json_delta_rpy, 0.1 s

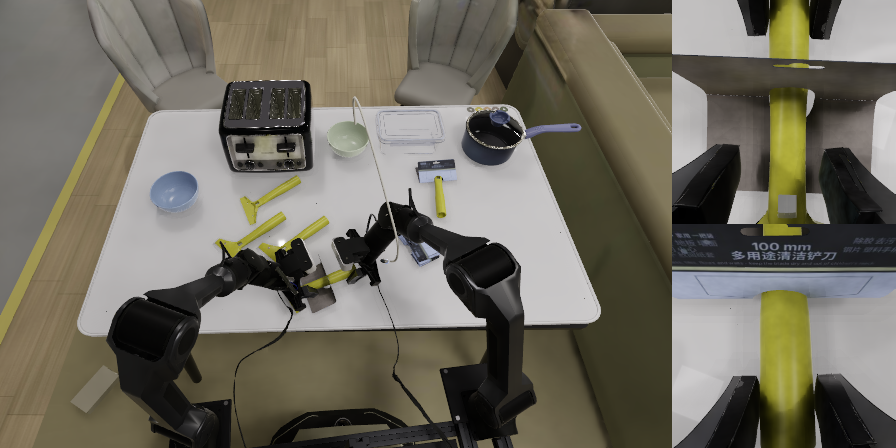R 327 -33 31, -16 45 -88, 95 31 -1, 27. L 297 68 47, 18 -55 -82, -95 -31 0, 39. Camera -86 27 906, 54 -4 -84, -6 -100 0

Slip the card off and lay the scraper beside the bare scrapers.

{"right": {"position": {"x": 0.3, "y": 0.0, "z": 0.0}, "grip": 0.00}, "left": {"position": {"x": -0.1, "y": 2.7, "z": -4.0}, "rotation": {"roll": 0.3, "pitch": 0.0, "yaw": 0.1}, "grip": 0.49}}
